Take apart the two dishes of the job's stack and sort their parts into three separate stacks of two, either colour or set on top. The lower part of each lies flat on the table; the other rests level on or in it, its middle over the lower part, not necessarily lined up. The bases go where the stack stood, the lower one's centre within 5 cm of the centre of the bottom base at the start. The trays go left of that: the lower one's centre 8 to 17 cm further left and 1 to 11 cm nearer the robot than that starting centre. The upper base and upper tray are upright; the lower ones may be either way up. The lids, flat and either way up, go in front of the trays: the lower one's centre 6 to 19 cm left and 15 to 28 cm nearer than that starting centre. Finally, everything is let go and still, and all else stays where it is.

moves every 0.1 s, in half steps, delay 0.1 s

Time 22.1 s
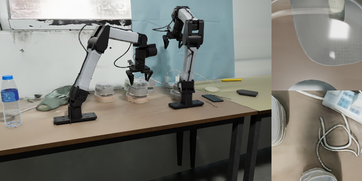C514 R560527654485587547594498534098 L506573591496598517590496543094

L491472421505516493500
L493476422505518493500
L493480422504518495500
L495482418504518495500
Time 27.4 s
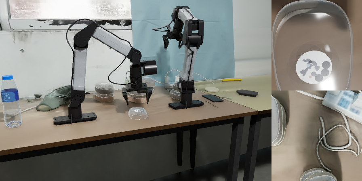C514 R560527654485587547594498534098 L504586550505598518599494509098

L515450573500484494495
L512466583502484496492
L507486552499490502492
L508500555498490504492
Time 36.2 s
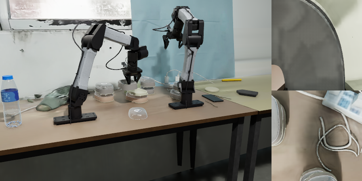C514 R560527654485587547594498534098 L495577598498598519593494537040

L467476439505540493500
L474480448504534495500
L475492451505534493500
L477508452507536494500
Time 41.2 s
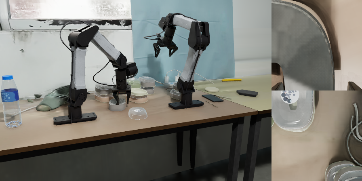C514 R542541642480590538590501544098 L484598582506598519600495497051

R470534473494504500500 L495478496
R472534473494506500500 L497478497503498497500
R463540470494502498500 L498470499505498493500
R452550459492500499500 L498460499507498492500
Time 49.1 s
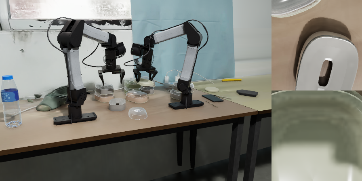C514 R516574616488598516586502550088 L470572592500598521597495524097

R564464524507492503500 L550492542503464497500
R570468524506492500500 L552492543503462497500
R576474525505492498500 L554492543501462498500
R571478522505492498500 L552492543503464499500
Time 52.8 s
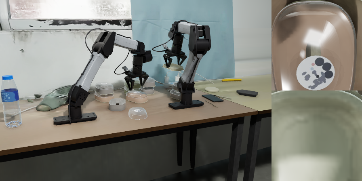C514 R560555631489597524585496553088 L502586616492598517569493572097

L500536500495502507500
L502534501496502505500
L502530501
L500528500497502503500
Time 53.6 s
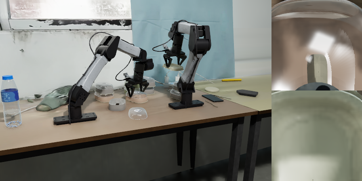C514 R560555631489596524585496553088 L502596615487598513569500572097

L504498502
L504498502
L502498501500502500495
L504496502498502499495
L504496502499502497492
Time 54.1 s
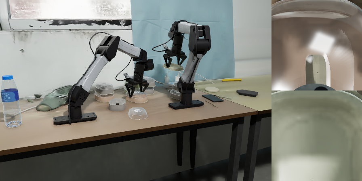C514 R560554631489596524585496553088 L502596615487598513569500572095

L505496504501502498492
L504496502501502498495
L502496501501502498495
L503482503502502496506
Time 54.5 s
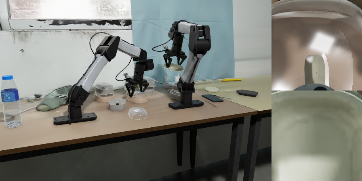C514 R560554631489596524585496553088 L502596615487598513569500572094

L505468504505502493500
L508456507507500492500
L508444507509500489500
L508434507512500487500
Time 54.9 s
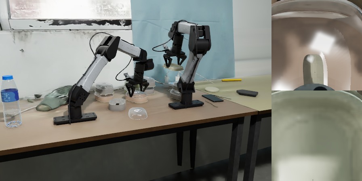C514 R560554631489596524585496553088 L502595616488598513570499571094

L507426505512500487500
L507414505515500485500
L507408505515500485500
L505412478512502486500
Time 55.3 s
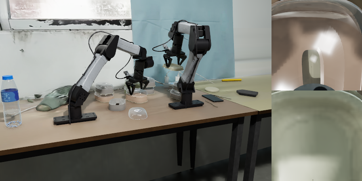C514 R560554631489596524585496553088 L503590616491598516570495571094

L504420452509504489500
L503440424506512491500
L501458412504518495500
L498474415502518494500
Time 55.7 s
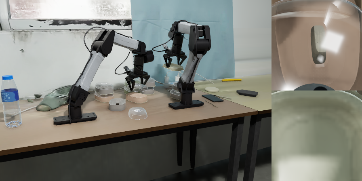C514 R560554631489596524585496553088 L504583607494598519575492566094

L497478417502522494500
L496478414502526494500
L497478419502526494500
L500478416502530494500
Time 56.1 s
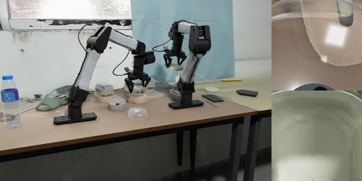C514 R560554631489596524585496553088 L504583593496598519583493556094

L498482415502532496500
L497482423500528496500
L497484423500530494500
L498486421500530494500
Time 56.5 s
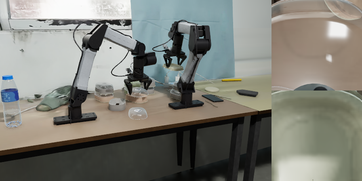C514 R560554631489596524585496553088 L505583581498598519591493542094

L497486423500528496500
L498488421500528496500
L497490419500528494500
L497492419500526494500
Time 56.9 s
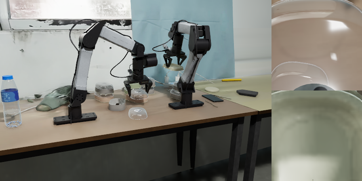C514 R560554631489596524585496553088 L505584567501598519596494526094

L497500419500524494500
L494508420500522496500
L491512427500518496500
L492524451500508496500
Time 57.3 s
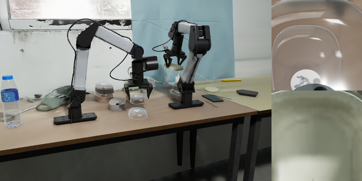C514 R560554631489596524585496553088 L506587554503598519599495510094

L492530473500500494500
L489528485500496496500
L487526490498496499500
L489524495498494504500
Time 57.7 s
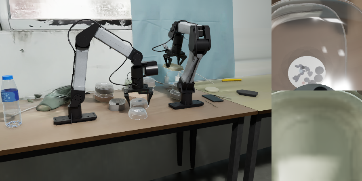C514 R560554631489596524585496553088 L506591551506598519599493507094

L489520495498494504500
L489524495498494506500
L491522496498496504500
L491520496
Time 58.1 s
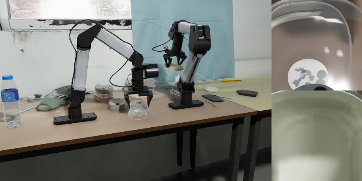C514 R560554631489596524585496553088 L506594550503598518600495508094

L491520496498496504500
L488522497498496506500
L488522497498496504500
L491518496
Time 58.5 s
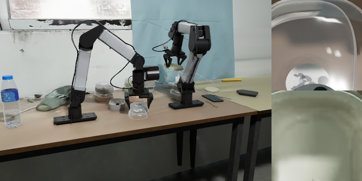C514 R560554631489596524585496553088 L506597550501598518600498508094

L489516495498496504500
L486514497498496504500
L486510497
L489504495
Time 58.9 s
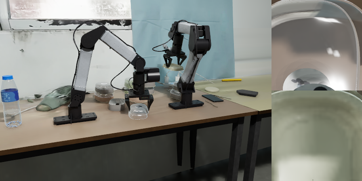C514 R560554631489596524585496553088 L506598550500598518600498508094

L489504495
L489504495
L488504497
L493502497
hold
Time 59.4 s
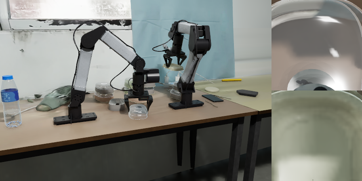C514 R560554631489596524585496553088 L505599550499598517600500509094

hold
hold
L500496500
L500496500
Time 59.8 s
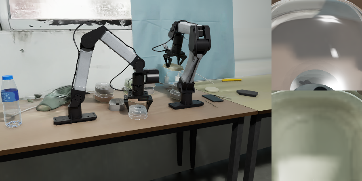C514 R560554631489596524585496553088 L505599550499598517600500510094

L502494501
L503494499
L502494501
L502496501
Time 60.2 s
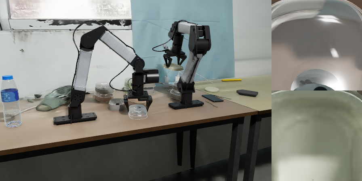C514 R560554631489596524585496553088 L505599550499598518600499510094

hold
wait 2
L500500500500500500514
hold
hold
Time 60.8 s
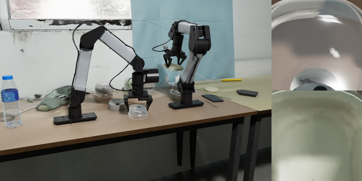C514 R560554631489596524585496553088 L505599550500598517600499510098

hold
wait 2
L500490500501500498500
L500480500500500496500
L500466500501500492500
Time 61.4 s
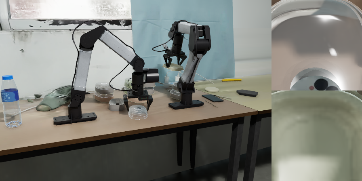C514 R560554631489596524585496553088 L505598550501598518600497510098

L500458500502500490500
L498450499503500488500
L498446499502500486500
L497434512501496492500
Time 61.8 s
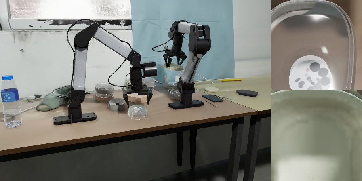C514 R560554631489596524585496553088 L506589550509598519599489509098

L495426524501492498500
L502442553501484498495
L504458580502476496495
L497476587500474500492
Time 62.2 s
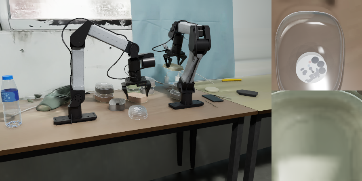C514 R560554631489596524585496553088 L504580556508598520598488517093

L495492586498474504492
L495508586497472507492
L492516577495474511492
L492518579495472511492
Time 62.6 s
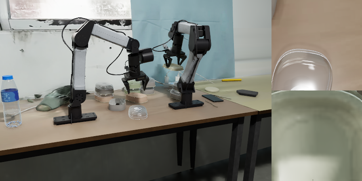C514 R560554631489596524585496553088 L502578570504598521594489534081

L494516584494468509492
L495514576497470507492
L493516575495468507492
L493516579495466507492
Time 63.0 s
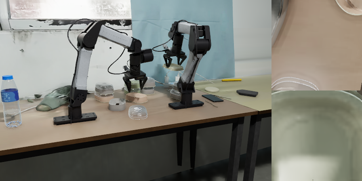C514 R560554631489596524585496553088 L501579582498598519588492547069

L492518579495468507492
L491522581495468507492
L489522580495470507492
L492522579496472505492
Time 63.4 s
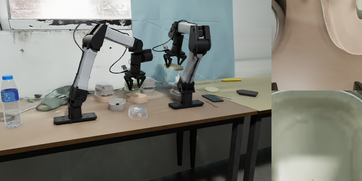C514 R560554631489596524585496553088 L500580595494598517579495561057

L492522562496478505494
L494528547496484505500
L495534539496488505500
L494536536496490505500
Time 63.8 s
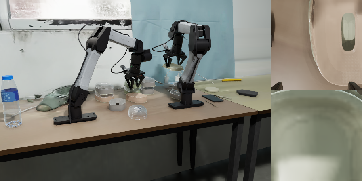C514 R560554631489596524585496553088 L499582603492598515573495568052

L493534534496492505500
L494530530496494505500
L496528526498494504500
L496528524498496504500
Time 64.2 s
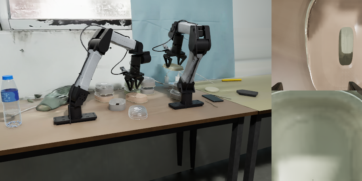C514 R560554631489596524585496553088 L498584606490599514571497570052

L496528524498496504500
L497530529497496503500
L498528527498496504500
L498524521
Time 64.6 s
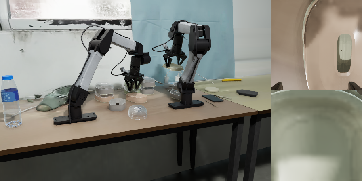C514 R560554631489596524585496553088 L497586608490599514570497571052

L500520515
L500518515
L500518515
L499520513
L496518509
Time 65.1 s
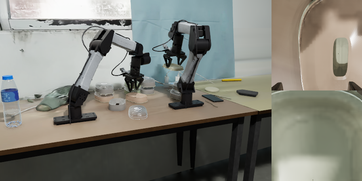C514 R560554631489596524585496553088 L498587609489599513570498572052

L497510507
L500502506
L500498504
hold
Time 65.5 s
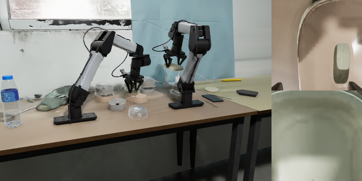C514 R560554631489596524585496553088 L497588610489599513569499572052

hold
hold
L498514499497500503500
L496528498495502507500
L496538498493502508500
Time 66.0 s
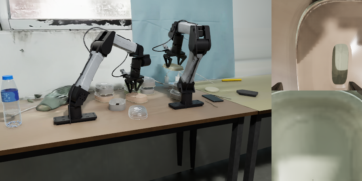C514 R560554631489596524585496553088 L497590610488598512569500572052

L497542497493502506500
L500538500494502504500
L499534497494502504500
L497534497493502506500
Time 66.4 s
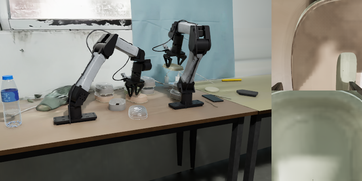C514 R560554631489596524585496553088 L497597610484598509569504572052

L497530497494502504500
L499520497
L501514498
L499508497
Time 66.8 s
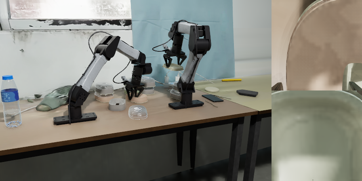C514 R560554631489596524585496553088 L497600611483598508569506572052

L498508495
L496508494
L496506494
L496506494497500503495
L496508494497500503495
L498506495497500501492
